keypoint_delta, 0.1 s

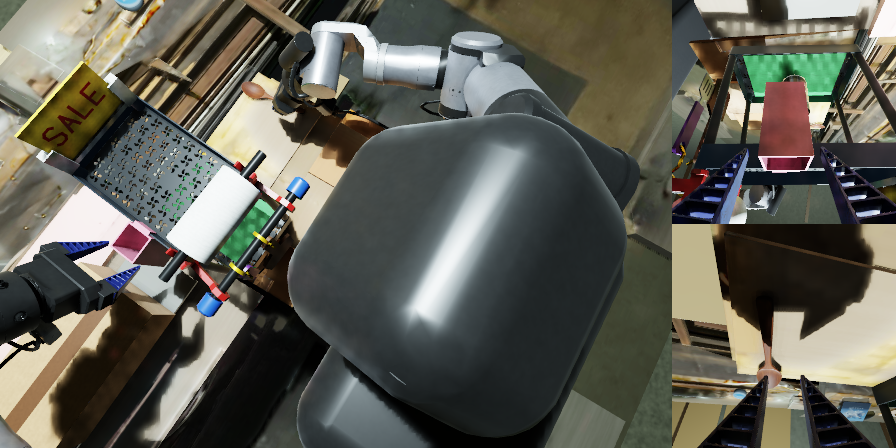R -144 901 480, -37 91 17, -35 3 -94, 34. L -372 673 67, 35 84 41, -82 6 58, 72. Camera 950, 0 98 18, 100 0 0

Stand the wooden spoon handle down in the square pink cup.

R504503509507501502505502512 L500500500496501502504500497
